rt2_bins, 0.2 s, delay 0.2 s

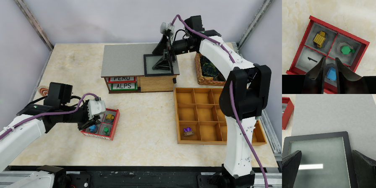R 483 -50 174, 2 96 -28, 100 -4 -5, 87. L 232 183 88, 24 -68 -70, -96 -26 -8, 17. Camera -5 -5 709, 50 2 -87, 0 -100 -2

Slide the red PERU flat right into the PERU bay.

0 128 128 128 128 128 128 0 122 133 127 129 130 116 202
